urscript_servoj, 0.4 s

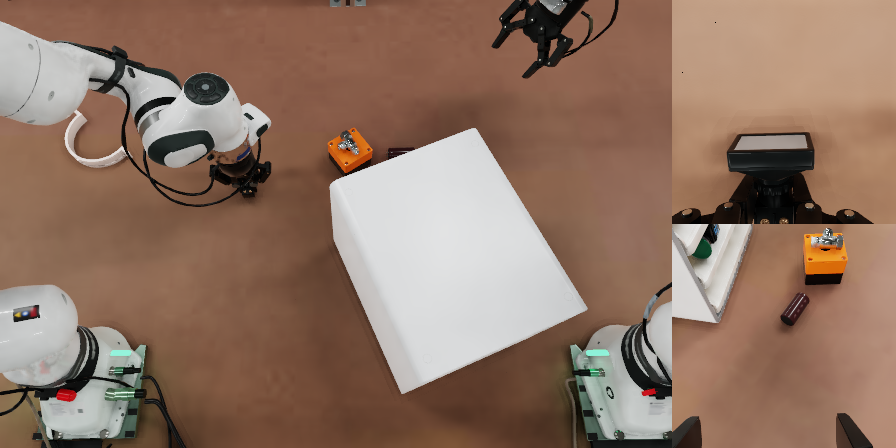R joints 4 26 4 -96 30 103 -127, 576 -323 207, -32 48 -82, 84 55 0, 89. L joints 13 27 -46 -138 40 151 -67, 390 240 27, 1 -2 -100, 4 -100 2, 27. Camera -112 18 1019, 38 2 -93, 0 -100 -2
servoj([0.0660, 0.4493, 0.0657, -1.6697, 0.5189, 1.8053, -2.2174]) # right
rq_move(1) # right
servoj([0.2319, 0.4701, -0.7946, -2.4040, 0.7042, 2.6321, -1.1730]) # left
rq_move(178) # left

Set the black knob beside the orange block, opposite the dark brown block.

rq_move(0) # right
servoj([0.2971, 0.4718, -0.9148, -2.3410, 0.6763, 2.5120, -0.8849]) # left
rq_move(254) # left
